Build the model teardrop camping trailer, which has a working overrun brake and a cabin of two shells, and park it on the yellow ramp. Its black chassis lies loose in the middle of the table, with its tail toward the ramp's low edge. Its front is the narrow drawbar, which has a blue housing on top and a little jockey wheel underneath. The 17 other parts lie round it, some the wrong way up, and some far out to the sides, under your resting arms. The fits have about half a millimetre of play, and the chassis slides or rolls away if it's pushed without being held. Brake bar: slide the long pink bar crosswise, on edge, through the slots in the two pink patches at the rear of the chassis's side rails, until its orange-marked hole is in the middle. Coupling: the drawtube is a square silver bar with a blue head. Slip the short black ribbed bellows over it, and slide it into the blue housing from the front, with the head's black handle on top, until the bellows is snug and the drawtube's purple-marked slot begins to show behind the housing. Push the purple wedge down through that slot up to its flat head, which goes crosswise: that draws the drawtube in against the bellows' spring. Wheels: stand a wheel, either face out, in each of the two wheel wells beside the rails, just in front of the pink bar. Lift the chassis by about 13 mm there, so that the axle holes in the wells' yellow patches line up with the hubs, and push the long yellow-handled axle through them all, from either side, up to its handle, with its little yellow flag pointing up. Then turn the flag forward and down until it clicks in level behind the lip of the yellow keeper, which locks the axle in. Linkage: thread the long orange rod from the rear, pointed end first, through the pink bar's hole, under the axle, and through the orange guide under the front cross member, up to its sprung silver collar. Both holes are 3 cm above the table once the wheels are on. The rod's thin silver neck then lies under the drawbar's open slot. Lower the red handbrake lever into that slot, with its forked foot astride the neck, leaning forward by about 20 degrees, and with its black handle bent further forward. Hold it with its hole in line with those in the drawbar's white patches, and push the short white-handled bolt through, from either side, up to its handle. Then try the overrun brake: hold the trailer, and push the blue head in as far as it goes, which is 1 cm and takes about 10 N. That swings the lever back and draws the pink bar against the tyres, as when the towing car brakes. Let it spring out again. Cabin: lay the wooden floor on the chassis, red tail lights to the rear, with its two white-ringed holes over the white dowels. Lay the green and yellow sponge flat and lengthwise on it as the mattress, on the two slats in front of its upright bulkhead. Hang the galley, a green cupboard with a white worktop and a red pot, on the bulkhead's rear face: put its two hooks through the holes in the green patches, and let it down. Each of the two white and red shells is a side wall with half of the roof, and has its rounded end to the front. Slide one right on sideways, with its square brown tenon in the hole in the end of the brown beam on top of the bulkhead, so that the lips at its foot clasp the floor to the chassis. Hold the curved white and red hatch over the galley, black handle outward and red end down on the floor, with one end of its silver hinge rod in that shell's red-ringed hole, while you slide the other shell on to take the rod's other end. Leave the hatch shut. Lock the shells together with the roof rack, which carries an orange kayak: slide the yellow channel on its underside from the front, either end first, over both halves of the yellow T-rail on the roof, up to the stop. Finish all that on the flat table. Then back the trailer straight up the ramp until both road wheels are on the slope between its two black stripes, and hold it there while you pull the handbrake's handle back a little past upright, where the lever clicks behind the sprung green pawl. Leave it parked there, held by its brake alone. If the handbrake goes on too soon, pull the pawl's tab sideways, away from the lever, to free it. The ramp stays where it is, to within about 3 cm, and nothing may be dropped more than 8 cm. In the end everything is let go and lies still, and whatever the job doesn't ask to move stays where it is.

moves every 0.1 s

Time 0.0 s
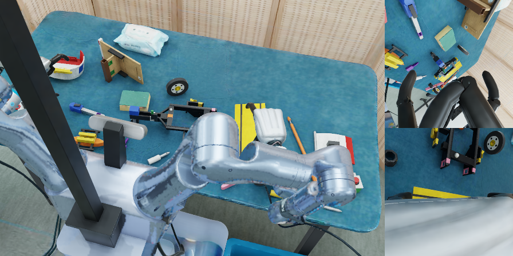C554 R542726417449574544497447585105e567662336 L399714454575562522530439573102e345655390

L499515503494499504500
L497529507488498509500
L498522505491499507500
L498522505491499507460
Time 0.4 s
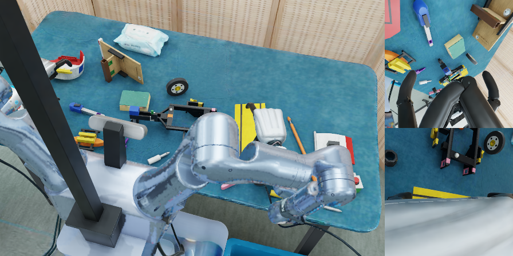C554 R542726417449574544497447585105e567662336 L398723456569571515533451580091e345653393

L497530507488498509460
L498522505491499507468
L498521506491499507488
L497529508488498509494
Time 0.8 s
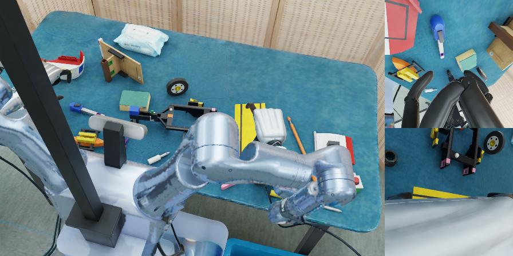C554 R542726417449574544497447585105e567662336 L397734459559580505536467587047e347651397

L498530508487498509500
L499527506489498508500
L498523506490498507500
L500520505491498505500
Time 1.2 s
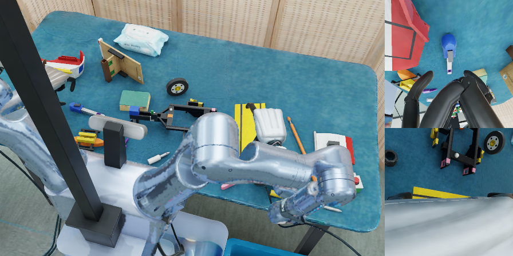C554 R542726417449574544497447585105e567662336 L396745461550586494536486592047e350649403

L499516505494499505500
L499509503497500503500
L500507502497500502500
L499508503496499502500
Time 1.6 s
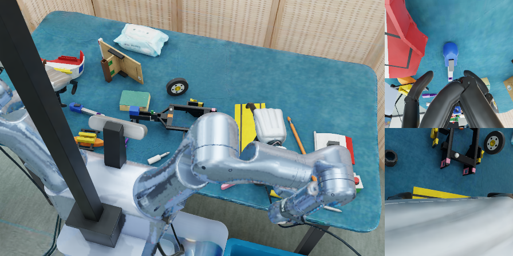C554 R542726417449574544497447585105e567662336 L396749462546588489536493593047e353649406

L499508503497499502500
L500508503497500502500
L500508502497500502500
L500507502497499503500
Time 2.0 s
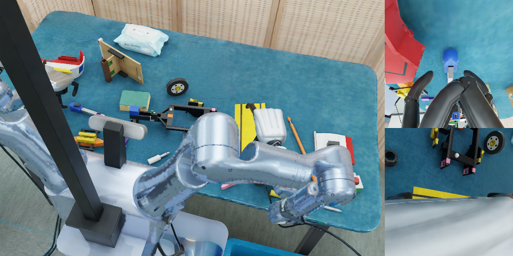C554 R542726417449574544497447585105e567662336 L395752463544589485535498594047e355649409

L500507501497499503500
L501504501
hold
hold
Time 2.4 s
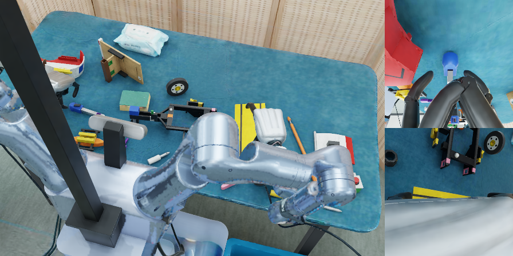C554 R542726417449574544497447585105e567662336 L395753463542589484535501594047e356650410

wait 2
L505509497
L511519495501500499500
L512519495
L507514497
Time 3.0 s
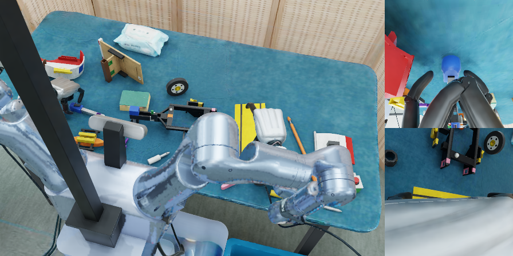C554 R542726417449574544497447585105e567662336 L399759462543589484535500594047e358656410

L503508499
L502506499
L501504499500500501485
L500503499500500501485
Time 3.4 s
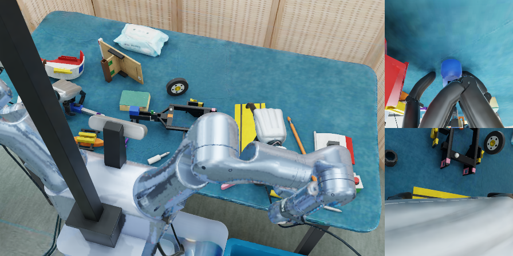C554 R542726417449574544497447585105e567662336 L400762461543589484535500594035e359658409

L501502500500500500495
L501502500
L501501500500501500469
L501501500500501500469
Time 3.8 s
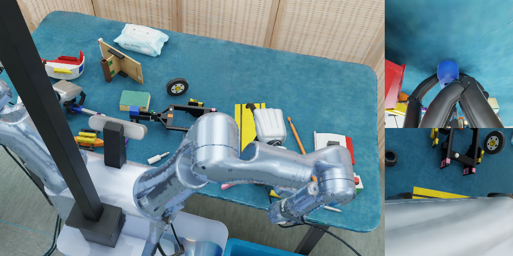C554 R542726417449574544497447585105e567662336 L400762461543589484535500594023e359659409

L500500500500500500481
L500500500500500500481
L500500500500500500481
L500494500
L500489500
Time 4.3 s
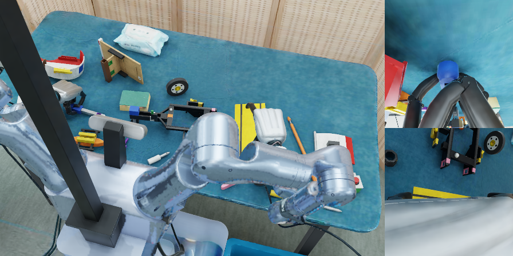C554 R542726417449574544497447585105e567662336 L400761461543589484535501594023e359657410

L500476501
L500467502
L500476504
L500491502
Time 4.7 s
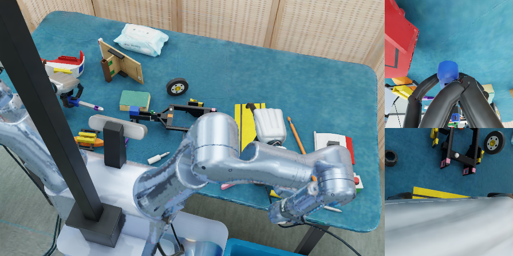C554 R542726417449574544497447585105e567662336 L400753461543589484535500594023e357650411

L500499500
hold
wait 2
L512492498500498500490
L525484495500497499490
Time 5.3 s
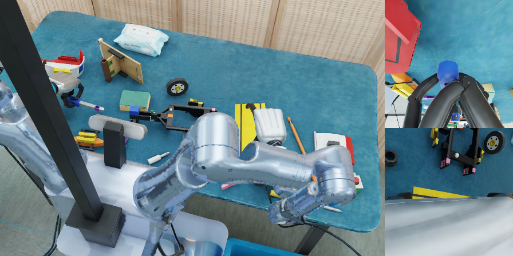C554 R542726417449574544497447585105e567662336 L403751460542589484534501594023e358649412

L529483495499497498490
L526484496499496498490
L529482495500496498490
L526485495500497498490
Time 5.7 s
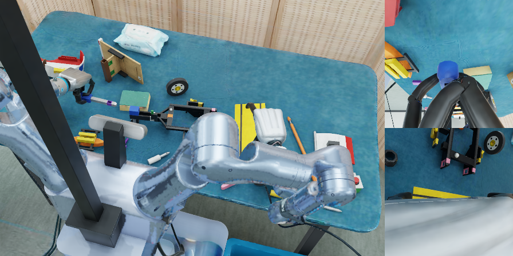C554 R542726417449574544497447585105e567662336 L413744459545588486529500596023e362649416

L526486494499497499490
L528484493499496499490
L525487494499498498490
L523487494499498499490
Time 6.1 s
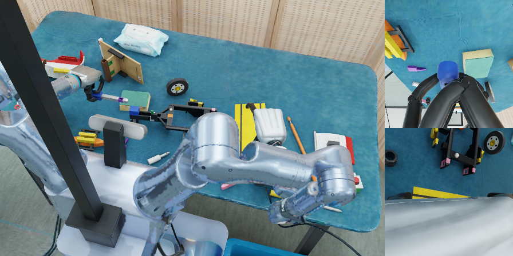C554 R542726417449574544497447585105e567662336 L423738457546588487525501597023e368650420

L526484494499496499490
L526486494499498498490
L524487494499498499490
L527484493499496499490
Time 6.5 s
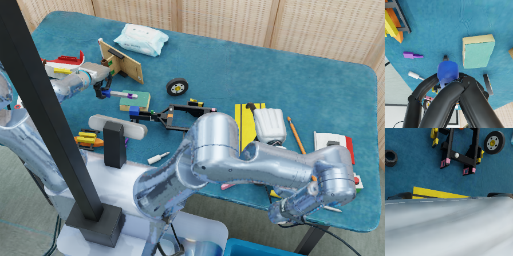C554 R542726417449574544497447585105e567662336 L432733455547587488521502598023e376651424

L532482492499497498490
L527485493499497499490
L525486494500497499490
L526485493500498499490
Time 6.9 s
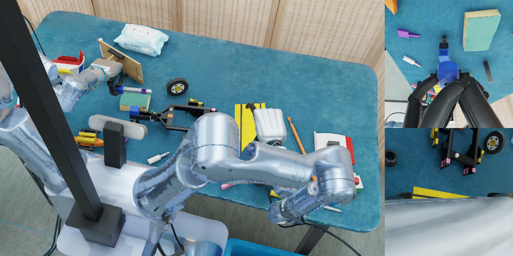C554 R542726417449574544497447585105e567662336 L443726452549586490516502599023e388653427

L525485493499498499490
L525486494499497499490
L525486494499497499490
R493510492494504501500 L508492503
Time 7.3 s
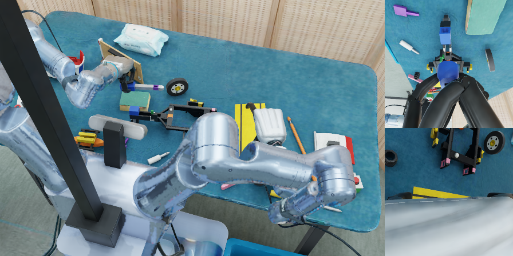C554 R542726416450575544498448586105e567662336 L452721451551585491513503599023e396653428

R486521484487507502500 L490497512
R481526479484508504460 L478500519
R482526480484509504460 L478500519
R483524482486508504468 L475500521
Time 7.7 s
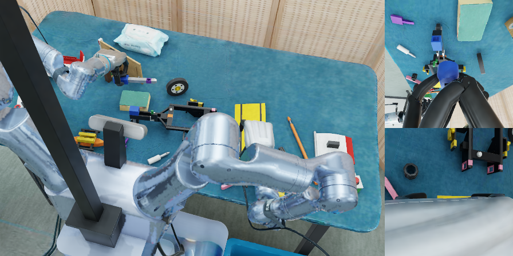C554 R535736409453581533509467594060e567662333 L445720458551585491513503599023e387648428

R484521484487507503487 L473501523
R487517487490506502495 L476501520
R487516487490506503500 L476500521
R488517487490506503500 L476500522
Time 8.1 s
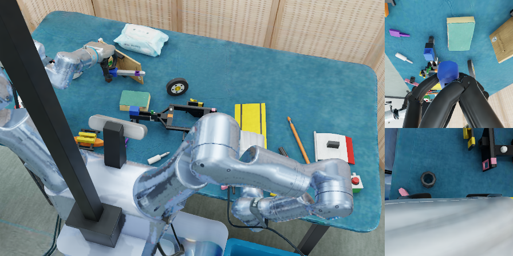C554 R530744403453585524518482597049e566665331 L435720466551585490513503599023e376643425

R488515488491506503500 L475500522
R492509493494504502500 L485500512
R493507495495503502500 L489500510
R494508494495503501500 L489501510
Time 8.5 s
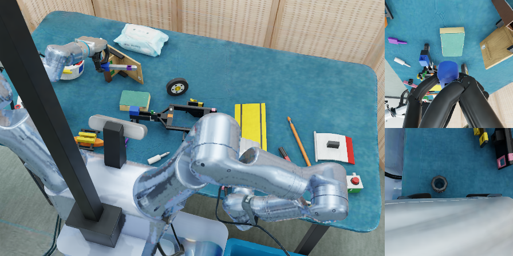C554 R527748400453586519523491597049e564667330 L428720472551585491513503599023e370639422

R493508494496503502500 L487500511
R495506495497502501500 L490500508
R497505496497502500500 L492500507
R497504497497502501500 L493500506
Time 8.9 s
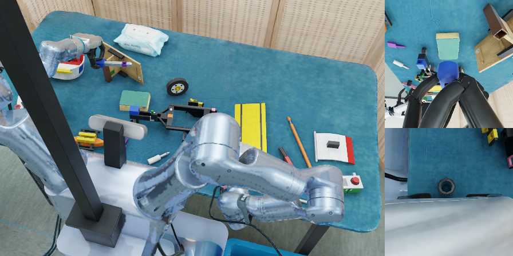C554 R525750398453587516526496596049e563669330 L425720475551585491513503599023e367637421

R498503498498502501500 L494500505
R498503498498501501500 L494500505
R497503498498501501500 L494500505
R497503498498501500500 L495500505
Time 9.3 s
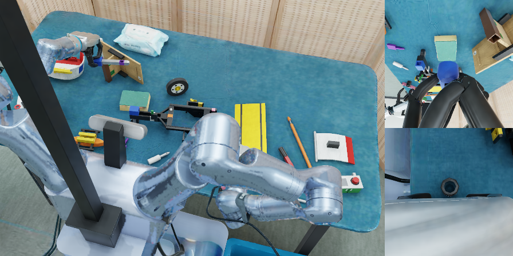C554 R525752397452587514528499596049e563670330 L423720477551585491513503599023e366636420

R497501499 L497500503
hold
hold
hold
R496508501
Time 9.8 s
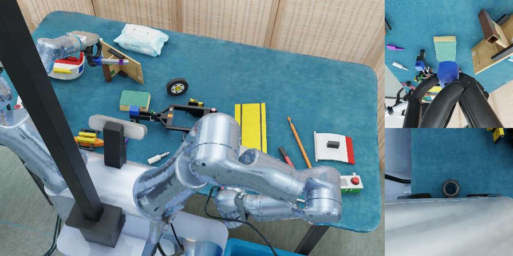C554 R524752397452587514528500596049e562671330 L422720478551585491513503599023e366636420

R492516502
R492515502
R493511502
R494508502
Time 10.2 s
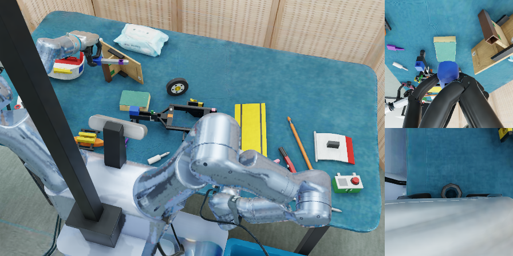C554 R521758398452587514529500596049e559675331 L422720478551585491513503599023e366636420

R494508502
R496505501500499500485
R497503501500499500485
R498502501500499500494
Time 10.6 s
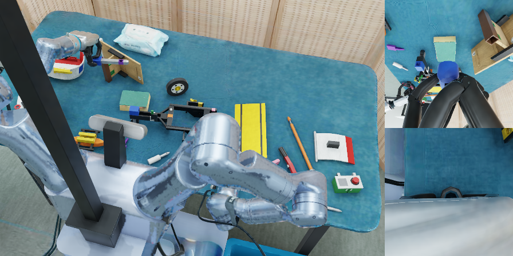C554 R520760398452587514528500596034e558677331 L422720478551585491513503599023e366636420

R498503501
R499502501500500500468
R499501500500500500468
R500500500500500500478
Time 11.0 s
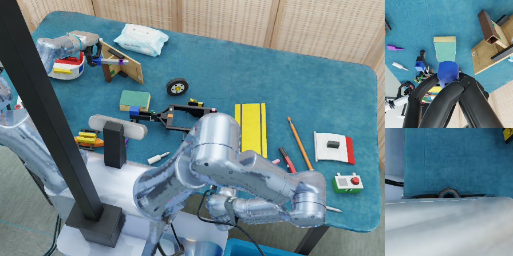C554 R520760398452587514528500596027e558677332 L422720478551585491513503599023e366636420

R500500500500500500478
R500500500500500500478
R500494500
R500488500
R501477501
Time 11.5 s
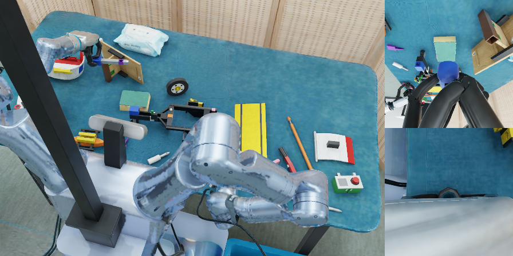C554 R519757398452587513528500596027e559676332 L422720478551585491513503599023e366636420

R501469501
R501479501
R501493500
hold
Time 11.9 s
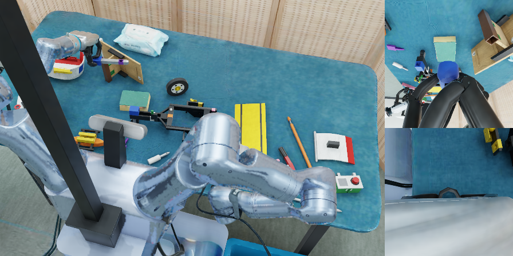C554 R520750398452587514528500596027e561672332 L422720478551585491513503599023e366636420

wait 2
R492498508500500508490
R485496516500501516490
R482494521500501517490
R482494521500501517490
